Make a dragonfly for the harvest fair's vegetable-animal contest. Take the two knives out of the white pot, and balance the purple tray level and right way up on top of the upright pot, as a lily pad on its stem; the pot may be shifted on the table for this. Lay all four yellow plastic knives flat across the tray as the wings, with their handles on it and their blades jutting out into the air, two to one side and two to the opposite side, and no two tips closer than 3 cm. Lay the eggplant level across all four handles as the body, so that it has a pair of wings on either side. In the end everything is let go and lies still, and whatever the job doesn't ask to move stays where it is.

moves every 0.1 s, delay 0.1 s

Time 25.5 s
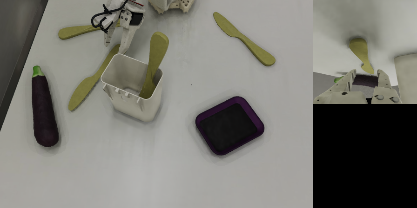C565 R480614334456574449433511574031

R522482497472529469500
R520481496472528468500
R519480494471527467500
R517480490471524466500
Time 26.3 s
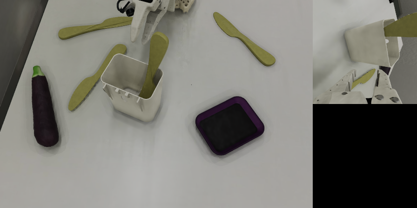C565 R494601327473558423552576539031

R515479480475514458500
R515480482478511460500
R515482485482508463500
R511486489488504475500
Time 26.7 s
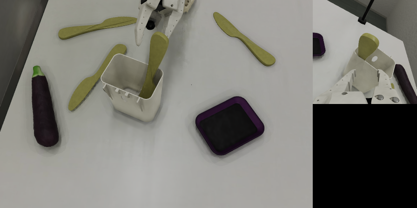C565 R499594319484541410593537501031

R507488493491502485500
R504491496495501492500
R502493498497500498500
R502494499497499499500
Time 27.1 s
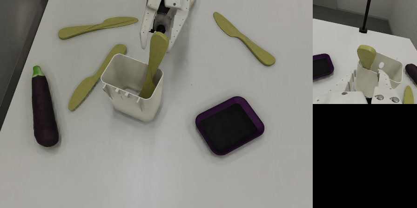C565 R501593317488537408598519495031

R502493499497499499500
R501494499
R501494499
R501494499
R501496499
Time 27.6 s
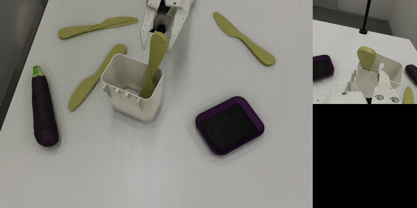C565 R502592317489536407598518495031

hold
hold
hold
R500501498
R499501497
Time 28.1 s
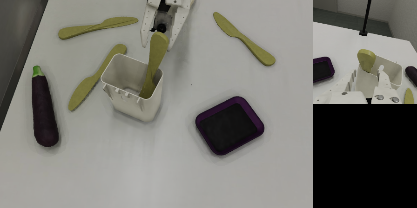C565 R502591317489534407598518495031

R498504493501501501500
R497505489
R496507488
R495506489
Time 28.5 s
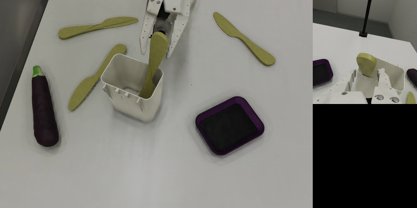C565 R501592313489534407598518495031

R495504494501501501486
R496502498501501501486
R497501500500501501474
R498501500500501500479
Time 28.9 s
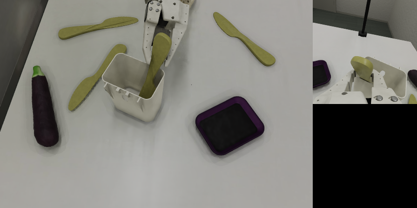C565 R501593311488534407598518494021

R499497501500501500480
R498494502501501501480
R498479503
R499466505
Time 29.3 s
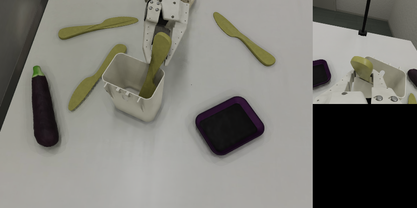C565 R501592311488537408598518495021

R498456505
R498455504500501501490
R501459503501498504490
R503464503503496508490
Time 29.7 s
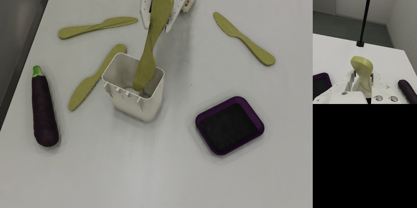C565 R501573313488534407598519494021

R506478503505490517490
R508491503506486525490
R512509503509480534490
R514518504509476541490
